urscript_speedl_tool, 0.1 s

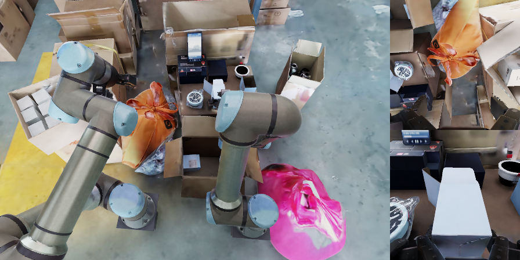R 144 1000 748, -7 62 78, 100 2 7, 67. L -269 671 573, 4 87 49, -100 1 7, 88. Camera 1403, 1 87 49, 100 -1 0

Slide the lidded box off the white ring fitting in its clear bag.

speedl(in_tool([-0.006, -0.003, 0.014, 0.00, 0.01, -0.03]), a=5) # right
rq_move(0) # right
speedl(in_tool([0.000, 0.000, 0.000, 0.00, 0.00, 0.00]), a=5) # left
rq_move(0) # left
